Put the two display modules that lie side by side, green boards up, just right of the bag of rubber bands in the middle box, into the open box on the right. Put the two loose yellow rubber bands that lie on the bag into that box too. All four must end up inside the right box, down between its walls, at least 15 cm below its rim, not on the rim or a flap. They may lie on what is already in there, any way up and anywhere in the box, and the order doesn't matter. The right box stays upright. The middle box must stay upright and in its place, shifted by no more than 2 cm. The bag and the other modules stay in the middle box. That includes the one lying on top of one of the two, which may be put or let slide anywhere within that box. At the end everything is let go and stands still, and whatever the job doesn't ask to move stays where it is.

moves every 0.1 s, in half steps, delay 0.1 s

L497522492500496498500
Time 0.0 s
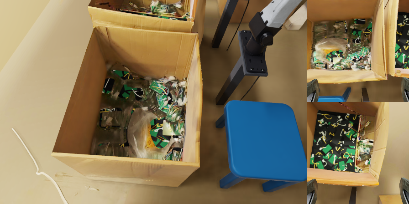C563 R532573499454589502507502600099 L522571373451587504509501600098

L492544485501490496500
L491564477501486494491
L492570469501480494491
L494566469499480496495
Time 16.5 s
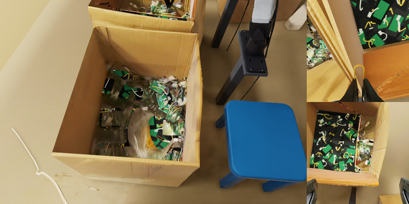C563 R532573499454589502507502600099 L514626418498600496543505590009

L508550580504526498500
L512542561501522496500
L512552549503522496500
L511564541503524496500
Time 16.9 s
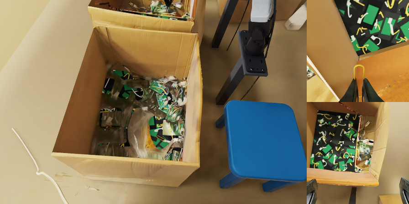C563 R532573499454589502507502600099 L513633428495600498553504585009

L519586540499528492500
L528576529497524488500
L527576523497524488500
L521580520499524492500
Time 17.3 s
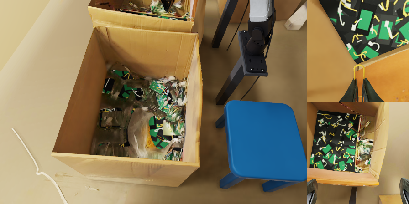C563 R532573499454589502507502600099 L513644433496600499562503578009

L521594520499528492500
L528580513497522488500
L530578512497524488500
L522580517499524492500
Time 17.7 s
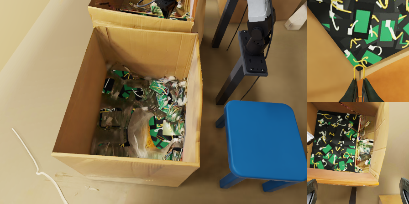C563 R532573499454589502507502600099 L513654434497600499569503572009

L525594519499528492500
L530580512497522490500
L530578510497524490500
L524582513499524492500
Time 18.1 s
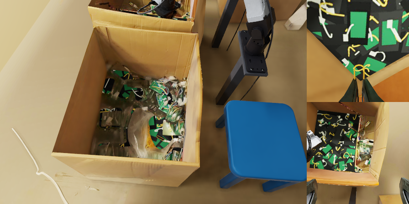C563 R532573499454589502507502600099 L514666436497600500576503565009

L526596515499528490500
L533580508497524488500
L531578508497518490500
L524580511501512494500
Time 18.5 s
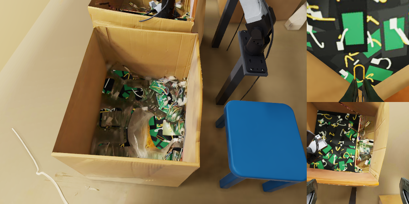C563 R532573499454589502507502600099 L514678437498600500582502557009

L523590509499508492500
L529574504497506490500
L523562507499504492500
L510548517
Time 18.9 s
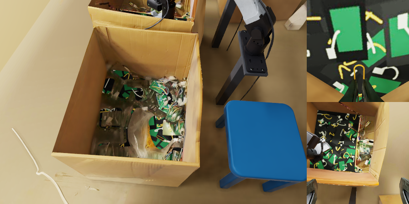C563 R532573499454589502507502600099 L516690436500600499583501555009

L510548517
L510546517
L506530519
L505524522
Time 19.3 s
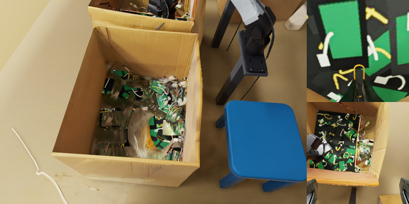C563 R532573499454589502507502600099 L517697435500600498583501555009

L503522522
L503526522
L506526519
L506526519
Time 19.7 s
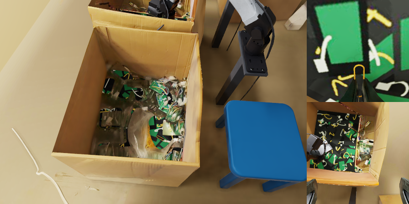C563 R532573499454589502507502600099 L516699435500600498583501555009

L504526520
L504522520
L506516519
L506510519
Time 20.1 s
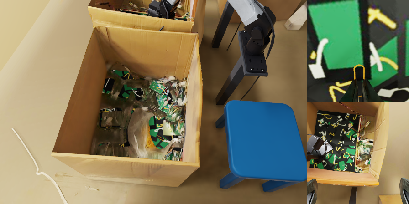C563 R532573499454589502507502600099 L517702435500600498583501555009

L505510522
L505510522
L504510520
L506508515
L505504509
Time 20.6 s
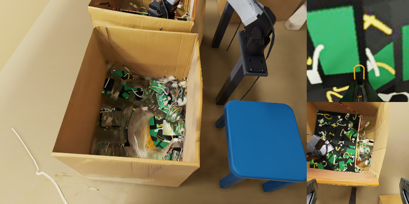C563 R532573499454589502507502600099 L517703437501600499584500554009

L501502504
hold
hold
hold
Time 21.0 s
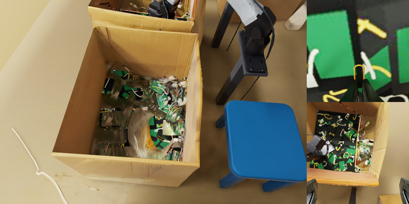C563 R532573499454589502507502600099 L517703438501600500584499554009

hold
L500500500500500500524
L500500500500500500524
L500500500500500500513
hold
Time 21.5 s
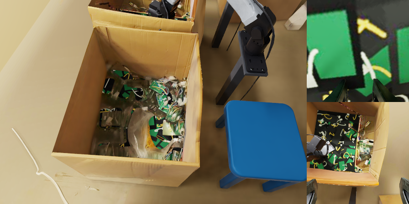C563 R532573499454589502507502600099 L517703438501600500584499554032

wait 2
L498478502
L495454505
L493416505
L482378514503500506500
L472344518507498511500
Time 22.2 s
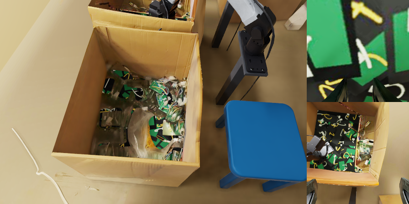C563 R532573499454589502507502600099 L519699436505600497584497554032

L477334509505496511500
L489338491503494506500
L496346480501490504500
L495348478499488506500
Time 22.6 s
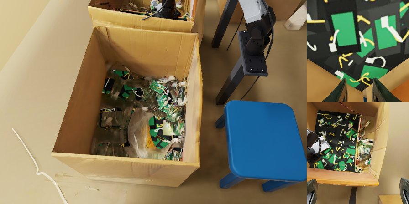C563 R532573499454589502507502600099 L517675438503600498584498554032

L487344477501484510500
L476340473502482512500
L468338468504482516500
L465348446502480516500
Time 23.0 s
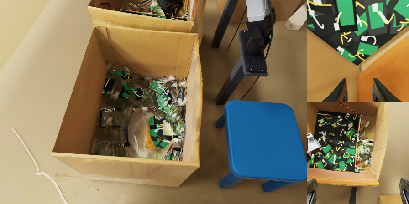C563 R532573499454589502507502600099 L519654435506600496582497557032

L468358425502480516500
L471390411500482514500
L474418408498486514500
L480436408498492512500
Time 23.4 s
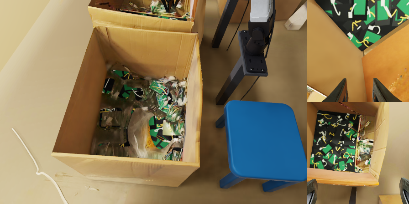C563 R532573499454589502507502600099 L516636424504600497576499565032

L489454431497496508500
L498468422495496507500
L503480413495496505500
L505482395492496503500
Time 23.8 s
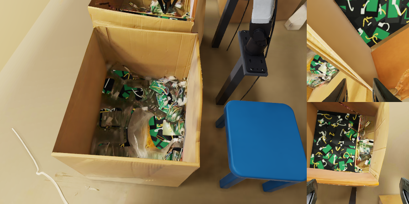C563 R532573499454589502507502600099 L513630414501600498573500569032

L505482415494498503500
L506488419495500505500
L509496414494498503500
L505498399495496505500
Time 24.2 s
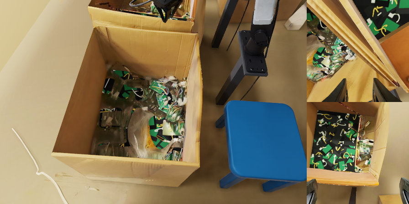C563 R532573499454589502507502600099 L512630402502600497571501571032

L506494421495498505500
L507500425493500505500
L506508421493500505500
L508516404492496503500
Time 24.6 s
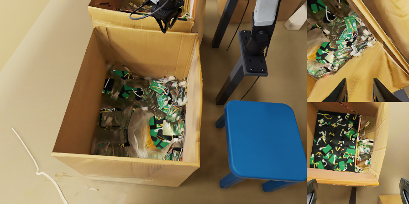C563 R532573499454589502507502600099 L511632391501600497568502573032

L512508422492496503500
L511514428494498503500
L511524428494498503500
L511534414494496501500
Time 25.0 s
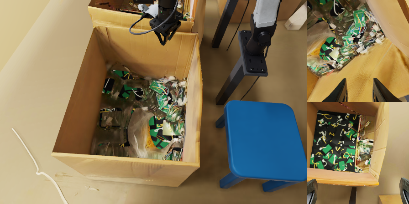C563 R532573499454589502507502600099 L510636380500600496566504575032

L518526433494498497500
L519538439493498495500
L518554437493498495500
L523568425493496493500
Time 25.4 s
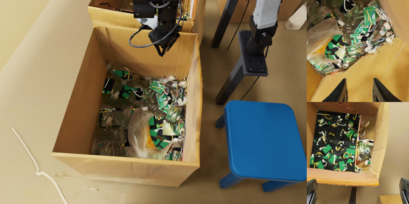C563 R532573499454589502507502600099 L508640370496600495564506577032

L529552440495498491500
L527550444495498491500
L521554441495498495500
L521568431495494493500
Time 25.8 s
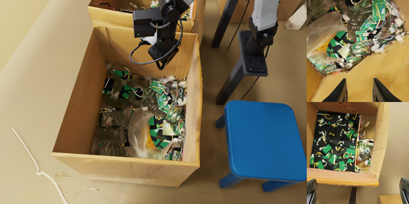C563 R532573499454589502507502600099 L508648361496600494562507578032

L529554446495496491500
L528552448495496491500
L523554445495496493500
L524566432495494493500
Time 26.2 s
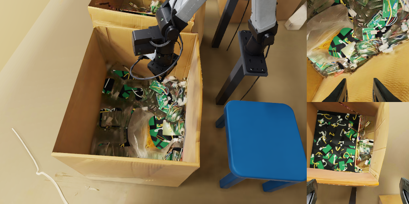C563 R532573499454589502507502600099 L508657353497600493559508580032

L527550446497496492500
L524546447495498493500
L515548442496496497500
L516560432495494495500
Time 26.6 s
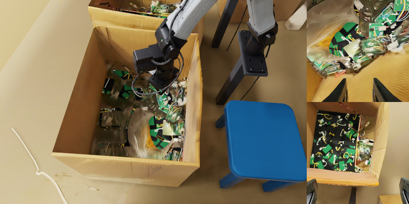C563 R532573499454589502507502600099 L509666345498600492557507582032

L513542444496496497500
L505536443494496499496
L498538438494496501500
L499552426494494499500
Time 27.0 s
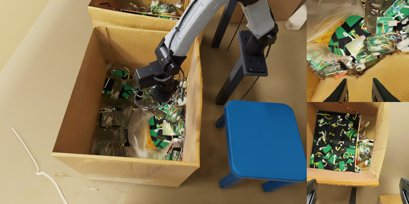C563 R532573499454589502507502600099 L509675337499600492555507583029

L509540442496496497500
L507542445494496499500
L503546441494496501500
L501558431494494499500
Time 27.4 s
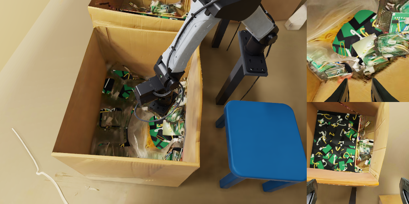C563 R532573499454589502507502600099 L509684329499600491553508585028

L512544448496494497500
L511548456496496497500
L505554457
L504566453
